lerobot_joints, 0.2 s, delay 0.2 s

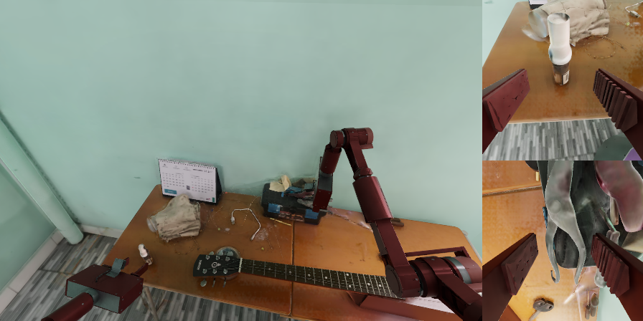R joints 154 -85 -98 -54 8 109 -67, 647 -298 117, 4 -3 -100, 94 -34 5, 50. L joints 99 86 -73 -114 2 45 -1, 455 318 76, 77 -23 -60, -29 -96 0, 60. Base. Camera 102 1 781, 77 -3 -64, -3 -100 0
{"right_j1.pos": 154.3, "right_j2.pos": -85.0, "right_j3.pos": -98.0, "right_j4.pos": -53.9, "right_j5.pos": 8.1, "right_j6.pos": 109.4, "right_j7.pos": -67.4, "right_grip.pos": 54, "left_j1.pos": 99.3, "left_j2.pos": 86.4, "left_j3.pos": -72.7, "left_j4.pos": -114.0, "left_j5.pos": 1.9, "left_j6.pos": 45.2, "left_j7.pos": -1.3, "left_grip.pos": 65, "forward.pos": 0.0, "left.pos": 0.0, "turn_left.pos": 0.0}

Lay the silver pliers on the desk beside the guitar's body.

{"right_j1.pos": 153.5, "right_j2.pos": -86.2, "right_j3.pos": -95.7, "right_j4.pos": -53.6, "right_j5.pos": 5.3, "right_j6.pos": 108.5, "right_j7.pos": -68.5, "right_grip.pos": 54, "left_j1.pos": 99.3, "left_j2.pos": 86.4, "left_j3.pos": -72.7, "left_j4.pos": -114.0, "left_j5.pos": 1.9, "left_j6.pos": 45.2, "left_j7.pos": -1.3, "left_grip.pos": 65, "forward.pos": 0.0, "left.pos": 0.0, "turn_left.pos": 0.0}
